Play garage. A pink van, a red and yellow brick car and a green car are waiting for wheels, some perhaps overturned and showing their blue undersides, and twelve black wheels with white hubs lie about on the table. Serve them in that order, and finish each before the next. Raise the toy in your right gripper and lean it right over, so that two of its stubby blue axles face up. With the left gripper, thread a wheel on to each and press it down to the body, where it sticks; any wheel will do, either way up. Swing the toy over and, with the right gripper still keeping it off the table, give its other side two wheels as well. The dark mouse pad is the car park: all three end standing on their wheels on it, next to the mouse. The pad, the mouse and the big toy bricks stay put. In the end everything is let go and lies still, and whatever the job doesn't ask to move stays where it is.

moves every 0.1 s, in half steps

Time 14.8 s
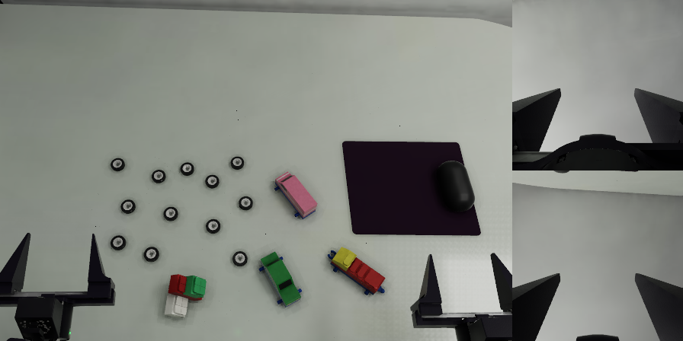C563 R575672301500501600400504499088 L429670308496497600401485496088

R486486509486494499473
R475472515472488497473
R465460528464484496484
R464458538466484496500
R458468548466486494500
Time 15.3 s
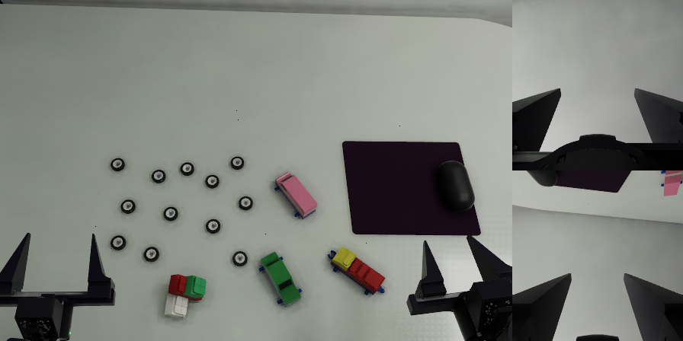C563 R568667306489526596401506487062 L429670308496497600401485496088

R457476554464486494500
R455486560466486494500
R457492564468486494500
R466496546478490495500
R468504544480490495500
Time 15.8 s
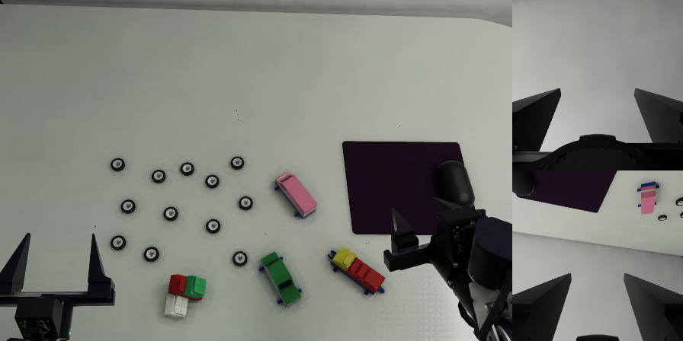C563 R558666318481551584404506474062 L429670308496497600401485496088

R460510548478490493500
R463514550478490493500
R460520548478490495500
R459526550478490495500
R455530552478490493500
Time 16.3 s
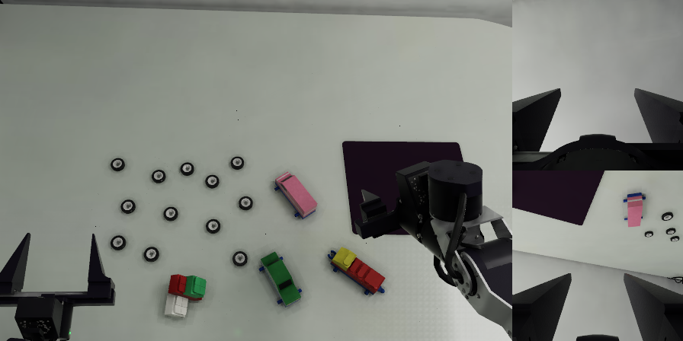C563 R549672329477567570407505464062 L429670308496497600401485496088

R455536548478490493500
R454538544480490493500
R454542544480490493500
R472528530486494495500
R471532526488494495500
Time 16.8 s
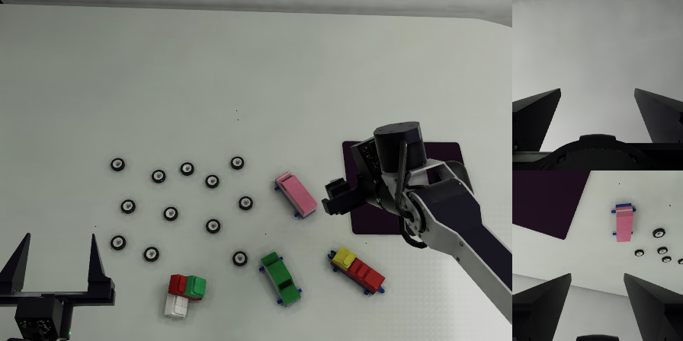C563 R539681338476579556410503457062 L429670308496497600401485496088

R465538526486494495500
R456552532482492493500
R473538521486494495500
R473538519490494497500
R469544520488494497500
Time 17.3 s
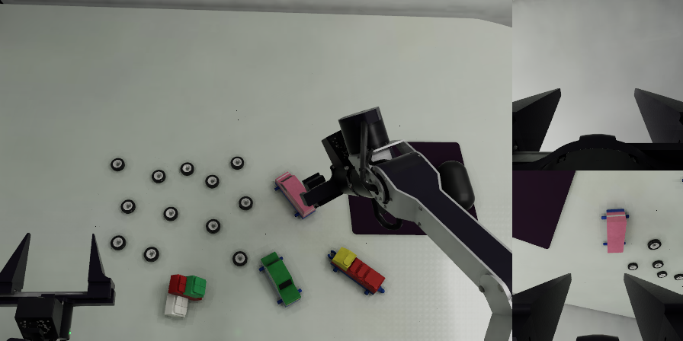C563 R531691343476586545413502451061 L429670308496497600401485496088

R461556520484492495500
R475544513486494495500
R481532513492496496500
R483526511494498496500
R480526507494496496500
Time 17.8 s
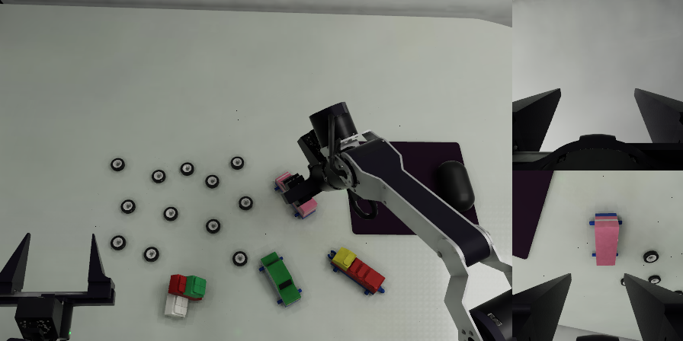C563 R525701346478591535415500447061 L429670308496497600401485496088

R486526505494498496500
R490520507496498498500
R492514506496498498500
R494512502
R492512502496500498500
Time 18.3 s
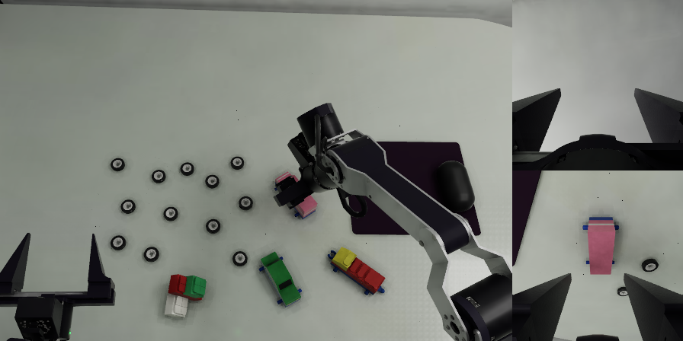C563 R522706347479593531417500445061 L429670308496497600401485496088

R492512502
R494512504496498498500
R498508504
R500500504
R500496502
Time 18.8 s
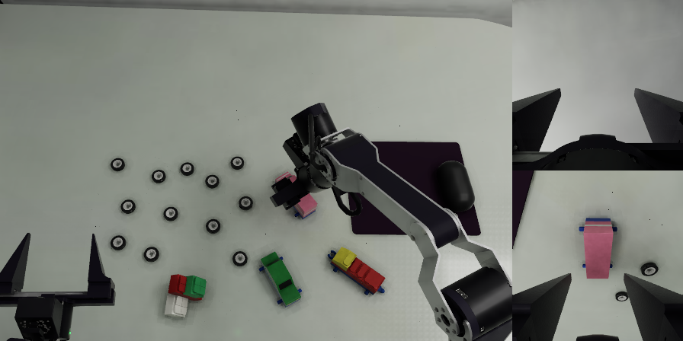C563 R521708347479594529417499444061 L429670308496497600401485496088

hold
hold
R502524502
R502548502
R502558498
R506554494
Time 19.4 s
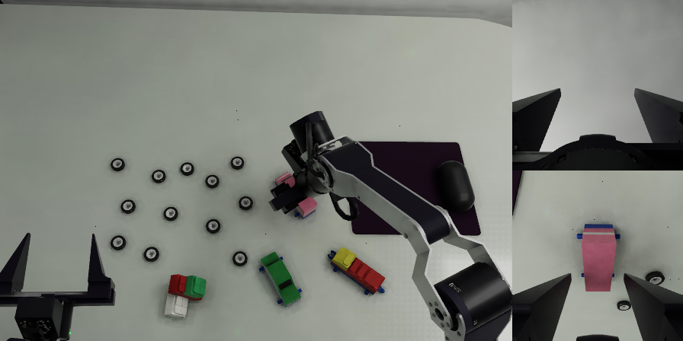C563 R521714348479593529417499444061 L429670308496497600401485496088

R504532498
R502518500
R502506502502502500460
R502502500502502500460
R502502500500502500470
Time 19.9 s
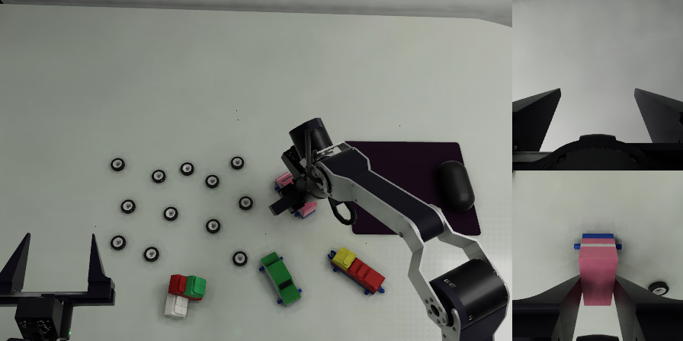C563 R521718347479593529417499444031 L429670308496497600401485496088

R502502500500500500487
R502500500500500500487
R502500502500502500487
R502466502
R502434502
R500408504
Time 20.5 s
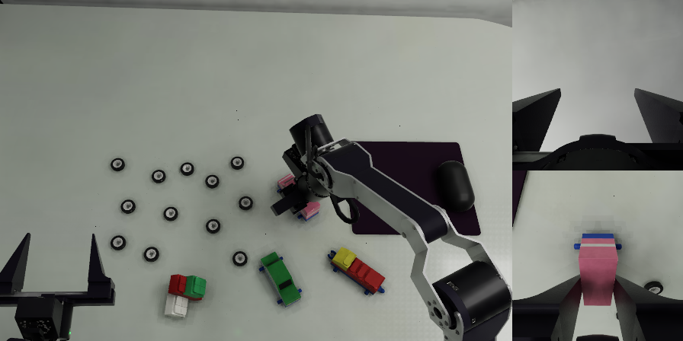C563 R522713345481595526417498444031 L429670308496497600401485496088

R497394514508500504490
R497428512508500504490
R498466508
R500492504
hold
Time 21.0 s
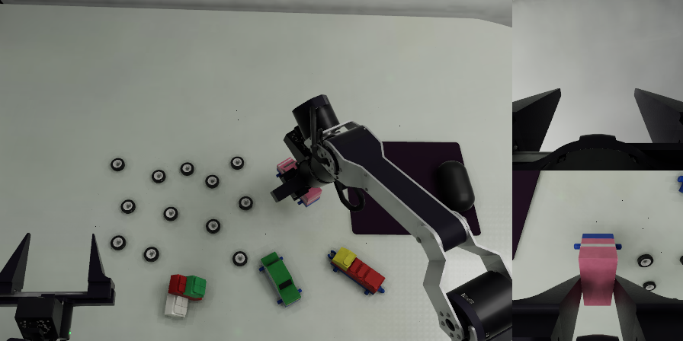C563 R521703347479593529417499444031 L429670308496497600401485496088

hold
R502494502
R502494502
R502494502
R500494502
R500494502
R500496502
R502496502
R502496502
R492484494503508514490
R483472487503516528490
R481462479506518534490
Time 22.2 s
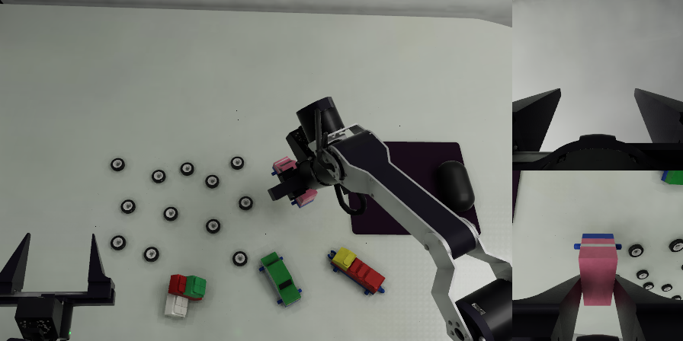C563 R519700346472591531415492448031 L429670308496497600401485496088

R485464477506518534490
R486466471504516536490
R486466469504516536490
R490464464502514536490 L508518508486506507460
R488464461502512538490 L517536513473512515460
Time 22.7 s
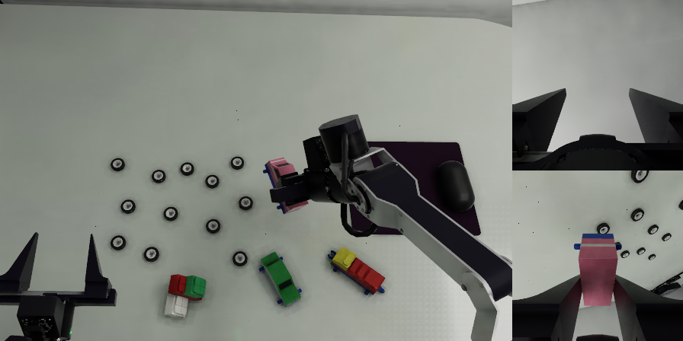C563 R513690338448576539416463461031 L431672309499501600402482500066

R492464456500510538490 L519552517465514518472
R494466454498508538490 L519554515463514516491
R495466450498508538490 L519558513461516514500
R497466446498506538490 L519558511461518512500
R499466436496502538490 L517558509460520510500
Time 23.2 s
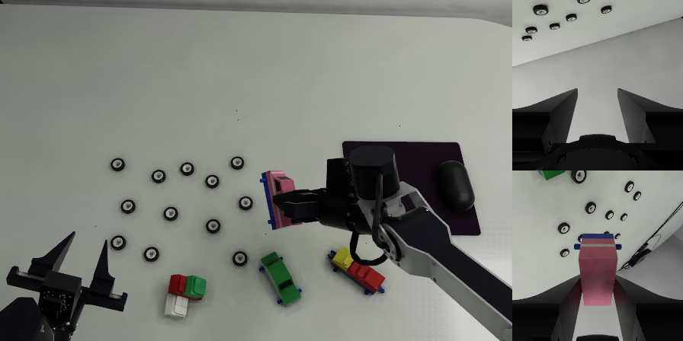C563 R510681326428556541431436468031 L436683311513530595406473521047

R501468434494502538490 L516560507460520510500
R502472430494500536490 L514560503462518506500
R504474426494496534490 L516560501462518504500
R505486448497498522490 L510542499474512501500
R507488450497496522490 L510538499476512499500
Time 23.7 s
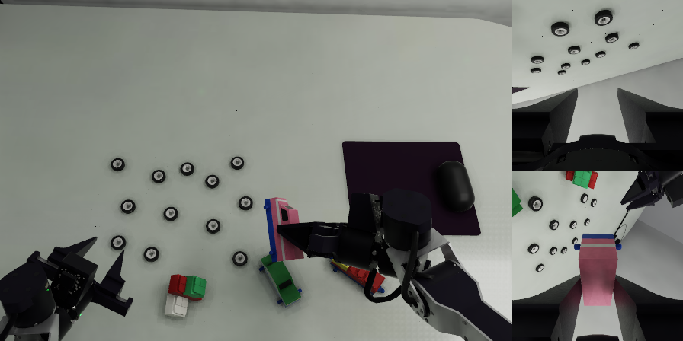C563 R510675311415537538452417471031 L440695311524553581412477542047

R507486438493494526490 L514542497474516499500
R509488441495494522490 L510538497474514499500
R511494439495492520490 L512540497474514495500
R511494435493490522490 L514542497476514493500
R510492433495490522490 L512544497476514495500
